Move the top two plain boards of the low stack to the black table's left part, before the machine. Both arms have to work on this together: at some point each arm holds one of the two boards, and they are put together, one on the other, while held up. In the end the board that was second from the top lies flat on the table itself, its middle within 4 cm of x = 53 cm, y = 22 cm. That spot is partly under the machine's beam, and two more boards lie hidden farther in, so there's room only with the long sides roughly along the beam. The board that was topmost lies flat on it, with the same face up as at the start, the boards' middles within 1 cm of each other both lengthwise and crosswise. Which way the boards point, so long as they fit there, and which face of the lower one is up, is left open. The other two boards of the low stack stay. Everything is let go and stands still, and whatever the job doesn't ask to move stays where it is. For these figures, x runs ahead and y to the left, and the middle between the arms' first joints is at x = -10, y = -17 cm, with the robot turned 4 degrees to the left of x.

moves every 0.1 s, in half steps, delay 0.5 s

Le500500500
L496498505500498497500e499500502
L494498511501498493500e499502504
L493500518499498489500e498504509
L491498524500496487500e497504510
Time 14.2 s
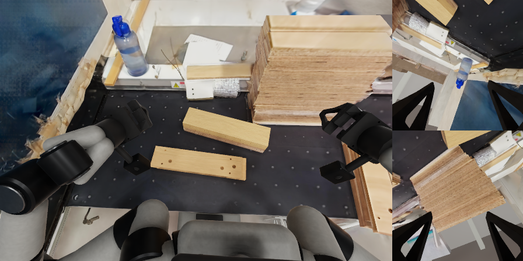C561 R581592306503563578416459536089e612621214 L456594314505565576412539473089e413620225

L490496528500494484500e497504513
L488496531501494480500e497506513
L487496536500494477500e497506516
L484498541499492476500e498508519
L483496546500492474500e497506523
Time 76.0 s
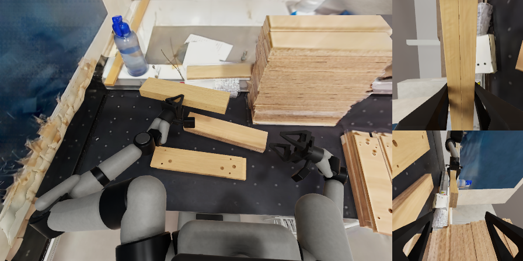C561 R563637318409495542505400498086e587659229 L480643370547513587500599485037e411618258

R499526504492502494500 L418528487491492505490e492500468
R499526504492502494500 L427520485492494504490e494498469
R500526503491500492500 L437516485493496502490e496496473
R499526502492500491500 L447514486493498502490e496496476
R497524503493502492500 L454508486495498503490e496496479
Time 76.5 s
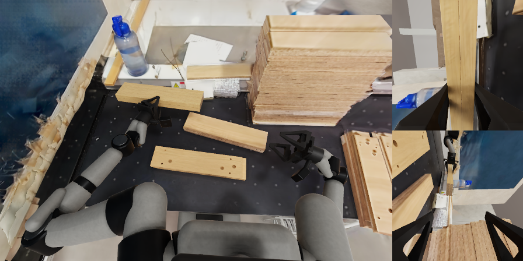C561 R563637318409495542505400498086e587659229 L455648372538516591500598483037e409620250

R499524504492502494500 L463502488e498496483
R499526504492502494500 L472502490e499494486
R499526504492502494500 L479506491496500502490e498494490
R499526502492502494500 L482508493e498496493
R499526502492500494500 L484506497e500496497
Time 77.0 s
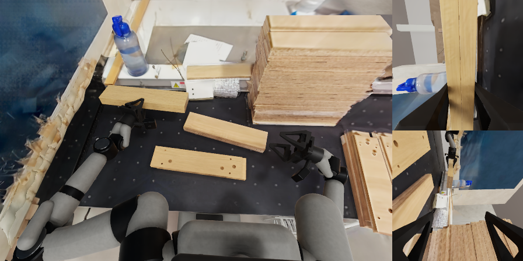C561 R563638318409495542504400498086e587659229 L440647369535517592499598482037e407621243

R499526504492500494500 L486504501e500498500
R499524504493502492500 L490506502
R500526503491502492500 L490508502
R499524502492502494500 L490508502
R500524503492502494500 L490508502
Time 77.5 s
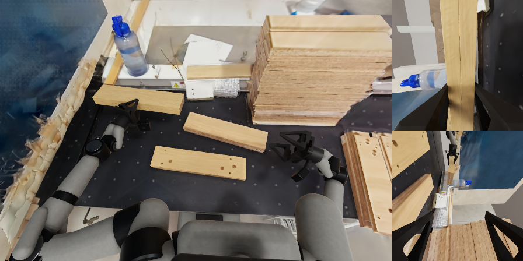C561 R563637318409495542505400498086e587659229 L436645367535518592497598482037e407620239

R500524503493502492500 L490506502
R499526502493500492500 L493506502
R499524502493500492500 L496504502
R497524503492502494500 L496502502
R497526503492502494500 L496502502
R500526503492502494500 L496502502
R500524503493502492500
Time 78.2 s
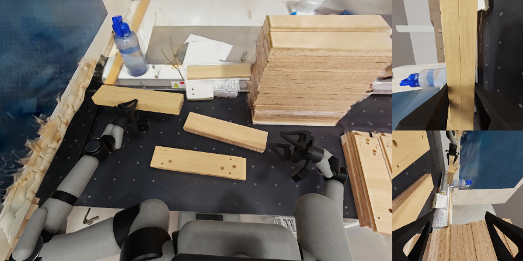C561 R563638318409495542505400498086e587659229 L435646367535518592497598482037e407620239

R497524503493500492500
R499524504492502494500
R499526502491502492500
R499526502491502492500 Le509526492
R499526502493500492500 Le520554485
R500526503492500494500 L499492502e529570483
R500524503492502494500 L503482503e534568487
R499526504492502494500 L507480503e538566492
R497526503492502494500 L507488501e542566496
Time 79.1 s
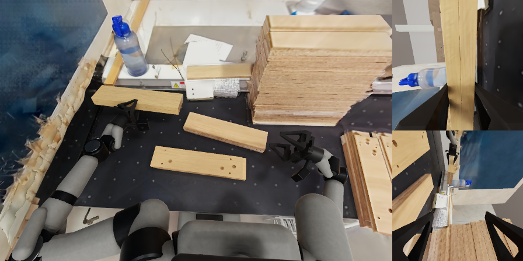C561 R563637318409495542505400498086e587659229 L435646367535519592497598481037e408621239

R497524503493502492500 L508492499e538554497
R500524503492502494500 L507492501
R500526503492500494500 L507492501
R499526504492500494500 L507494501
R499526504492502494500 L507496501
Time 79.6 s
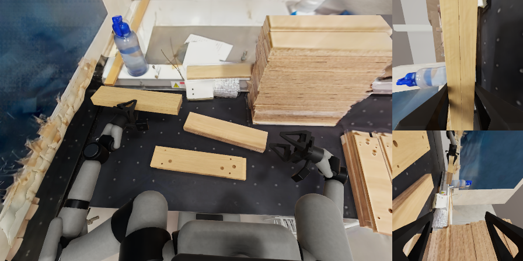C561 R563637318409495542504400498086e587659229 L434647367534520592496598480037e414635236

R499524504493502492500 L507496501
R499524502493502492500 L507496501
R499524502492502494500 L507496501
R500526503492502494500 L506498499
R500524503493500492500 L506498499
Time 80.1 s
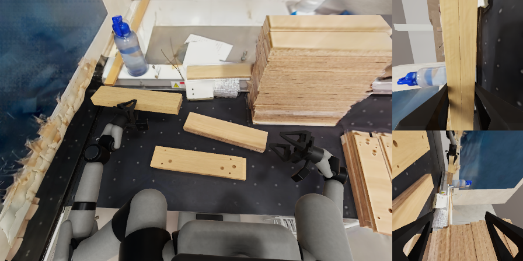C561 R563638318409495542505400498086e587659229 L434646367534519592497598481037e419641236

R500524503492502494500 L506498499
R497524503492502494500 L507498498
R497526503492502494500 L506498499
R500524503493500492500 L506498499
R500524503493500492500 L505524504
R497524503492502494500 L502552507
R497526503492502494500 L497574516
R500524503492502494500 L492574522500498500490
R500524503493502492500 L491560539
R500524503493502492500 L494548552506498499490
R499524504492500494500 L494534565507498501490
R499524504492500494500 L499522571507500501490
R497526503492502494500 L503512559
R500526503493502492500 L506508546503500500490
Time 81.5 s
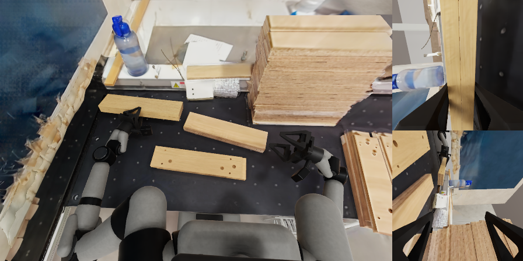C561 R563638318409495542505400498086e587659229 L433664370534522592497597478037e420641242

R499524502493502492500 L506514518
R497524503492500494500 L507516501497502500490
R500526503492502494500 L506520489494502501530
R500524503493502492500 L504524488493502502530e508514491
R499524502493502492500 L505528494476500504526e500506490
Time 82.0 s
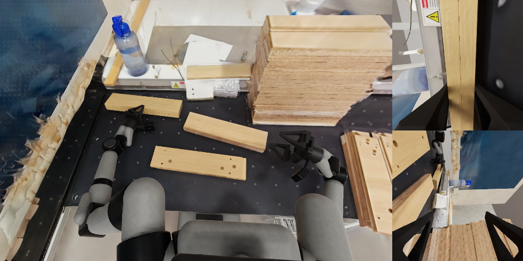C561 R563638318409495542505400498086e587659229 L431676384532521592496598479037e424642258

R499524504492502494500 L506538499459498506507
R499524504492502494500 L508542491451498507500
R497524503492500494500 L504542483448500510500
R499526502492500494500 L501546470455502507500
R500526503493502492500 L499548463465500505500
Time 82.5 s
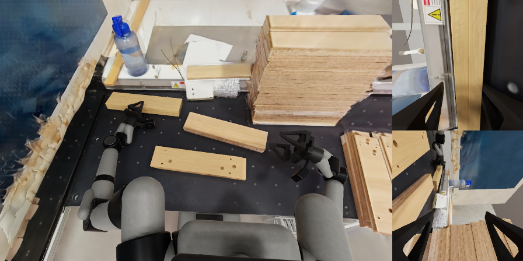C561 R563638318409495542505400498086e587659229 L431675386533522592495597478060e425641261

R497526503492502491500 L497542456476500504500
R497524503492500494500 L498542449482500503500
R500526503492500494500 L496538448486500501500
R500524503492502494500 L496536448489500501500
R500524503493502492500 L497532456492500501500
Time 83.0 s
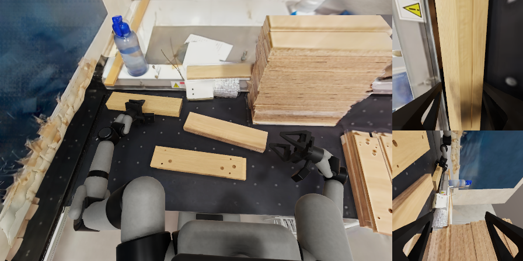C561 R563638318409495542505400498086e586659229 L431676386530552580491585449064e422637260

R497524503493502492500 L499528463490498500500
R499524504492502494500 L501530473490498500500
R500526503492502494500 L502532478492500501500
R500524503492500494500 L501538480490500500500
R499524502493500492500 L501538480490500500500
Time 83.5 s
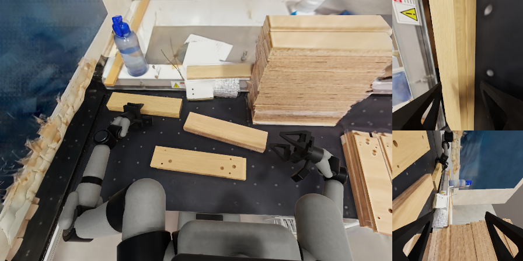C561 R563638318409495542505400498086e587659229 L430676379530556578489583445064e418636255

R497524503493502492500 L500536482492500501500
R497524503492502494500 L500534482492500501500
R500526503492502494500 L501536480490500500500
R500524503492502494500 L501536480490500500500
R500524503493500492500 L502536481492500501500
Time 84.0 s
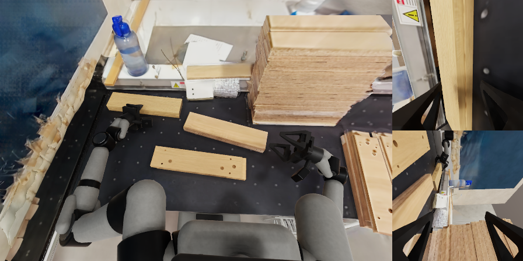C561 R563638318409495542505400498086e587659229 L430675377529555578490583445064e417636252

R499524504493502492500 L501536483492500501500
R497524503492502494500 L500536482490500500500
R499524502492502494500 L502536481492500501500
R500524503492500494500 L501536483492500501500
R500524503493500492500 L500500500500500500500
R497524503493502492500
R497524503492502494500 L499510494
R500524503492502494500 L503526487494500501500
R500524503492502494500 L504532485493500499500
R499524504493502492500 L503530487493500499500
R499524504493502492500 L503530487493500499500
R500524503492500494500 L504532485493500499500
R499526502492500494500 L505538481491502498500
R497524503493502492500 L502544478490502500500
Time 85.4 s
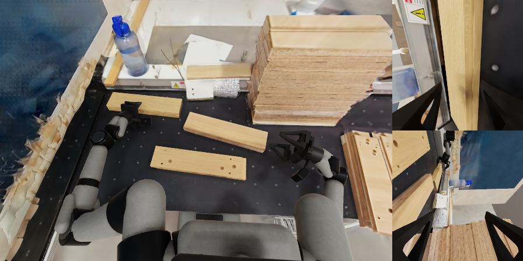C561 R563638318409495542505400498086e587659229 L430671379529553580490584447064e417635253

R497524503492502494500 L503548484488500498500
R500524503492502494500 L503550490490500497500
R500524503492500494500 L507546495490502497500
R499524504493500492500 L505540497490502497500
R497524503493502492500 L504532501490500500500
R497524503492502494500 L509534502492500501500
R500524503492502494500 L511538506492500501500
R500524503492502494500 L507540511490500500500
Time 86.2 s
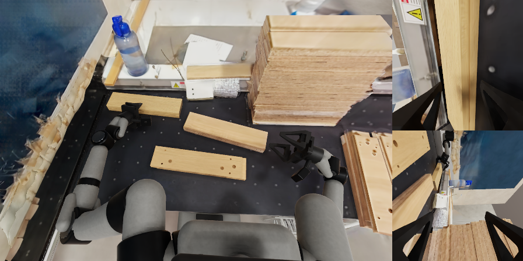C561 R563638318409495542505400498086e587659229 L430674379531554578491584446064e418635254

R499524504492502494500 L509534515492500501500
R499524504493502492500 L510532519492500501500
R500524503492500494500 L513532519492502501500
R499524502492500494500 L513534519492502501500
R499524502493502492500 L512534517492502501500
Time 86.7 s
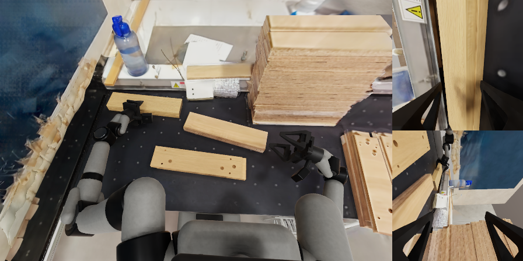C561 R563638318409495542505400498086e587659229 L430675384531554578492583445064e419635259

R497524503493502492500 L513534516493500499500
R499524504492502494500 L512532507493500499500
R500524503492502494500 L514532501493502499500
R500524503492502494500 L508528468492502501500
R497524503492502494500 L502522440493502502500
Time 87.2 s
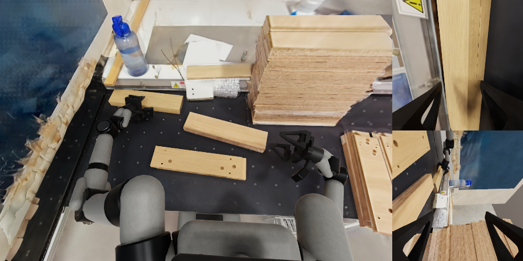C561 R563638318409495542505400498086e587659229 L431675391531555578491583445064e423634267

R499524504492502494500 L491514416492500501505
R500524503493500492500 L476520406486498501505
R499524502493500492500 L486508409485500503514
R499526502492502494500 L490498417487500503512
R497526503492502494500 L494500431487500503518
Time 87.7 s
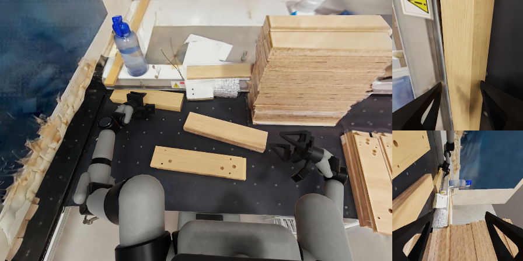C561 R563638318409495542505400498086e587659229 L434672394532553579491584447064e424634269

R499524504492502494500 L497512441486500501513
R500524503493502492500 L500530459486500501508
R500524503493500492500 L500540474487500500500
R500524503492500494500 L502542481488500498500
R497526503492502494500 L503540484490500500500
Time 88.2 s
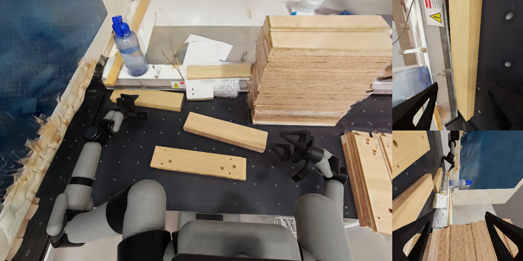C561 R563638318409495542505400498086e587659229 L429660378531552580491585448079e414632252

R497526503492502494500 L500540484490500500500
R499524502493502492500 L500540484490500500500
R500524503493502492500 L503538484490500500500
R500524503492500494500 L503538484490500500500
R500526503492500494500 L503538484490500500500
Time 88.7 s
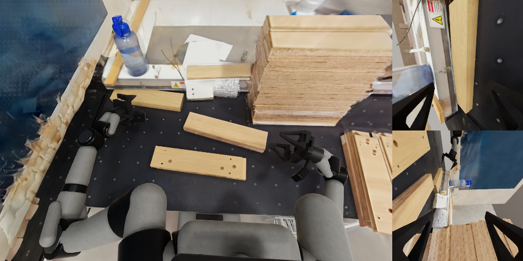C561 R563638318409495542504400498086e587659229 L429658374531553579491584447089e413631247

R497526503492502494500 L500540484490500500500
R497524503492502494500 L500540484490500500500
R499524502493502492500 L501532486492500501500
R500524503492502494500 L500526490492500501500
R499524502492500494500 L500526490492500501500
R497524503492500494500 L500524490494500501500
R499526504493502492500 L500526490494500501500
R499526502493502492500 L499522492494500501500
R499524502492502494500 L502522491494500501500
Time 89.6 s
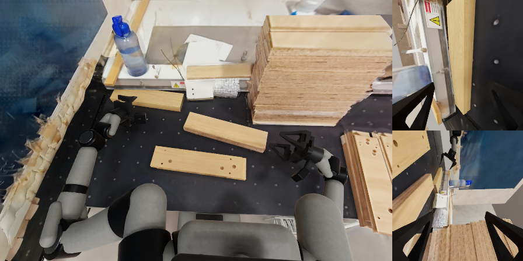C561 R563638318409495542505400498086e587659229 L429660373532554578491583445089e413631246

R499524504492502494500 L500522490494500501500
R499524502492500494500 L500522490494500501500
R499524502492500494500 L499522492494498501500
R500526503493502492500 L499524492493498499500
R497524503493502492500 L500524490493500499500
R497524503492502494500 L500522490
R499524502492500494500 L502522491
R499524502492500494500 L502522491
R499526504493502492500 L499522492
R499524504493502492500 L499522492
R499524502492502494500 L500522490
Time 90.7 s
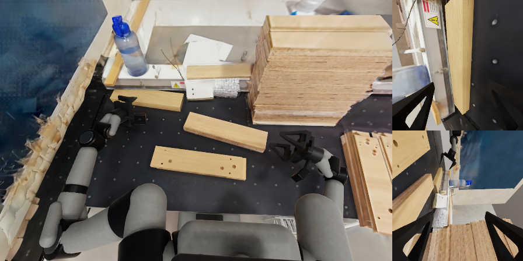C561 R563638318409495542505400498086e587659229 L429660373531555578491583445089e413631246

R499526502492500494500 L500524490
R499524502492500494500 L502522491
R499524504493502492500 L502522491
R497524503493502492500 L500522490
R499524502492502494500 L500524490
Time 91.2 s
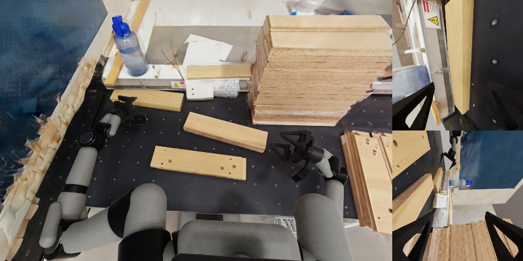C561 R563638318409495542505400498086e587659229 L429660373531555577491583445089e413631246

R499526502492502494500 L500522490
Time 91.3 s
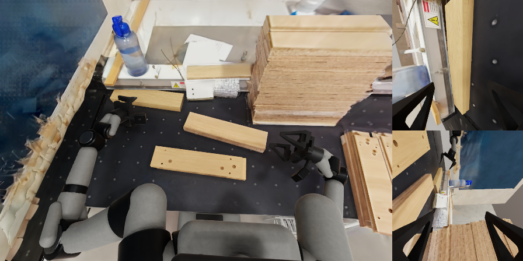C561 R563638318409495542505400498086e587659229 L429660373531555577491583445089e413631246

done
